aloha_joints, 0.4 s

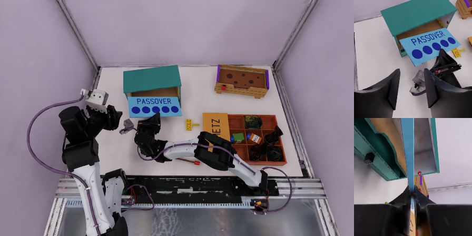R joints 74 136 91 38 72 -66, 306 150 154, 100 5 -4, 6 -29 96, 6. L joints 19 38 60 -44 34 13, 226 289 320, 91 -28 -32, -29 -96 0, 43. Camera -159 29 954, 49 3 -87, 1 -100 -2
[0.327, 0.669, 1.049, -0.771, 0.592, 0.228, 0.48, 1.287, 2.369, 1.588, 0.655, 1.249, -1.157, 0.07]

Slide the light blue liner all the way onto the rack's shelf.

[0.327, 0.669, 1.049, -0.771, 0.592, 0.228, 0.49, 1.255, 2.359, 1.555, 0.667, 1.205, -1.169, 0.00]
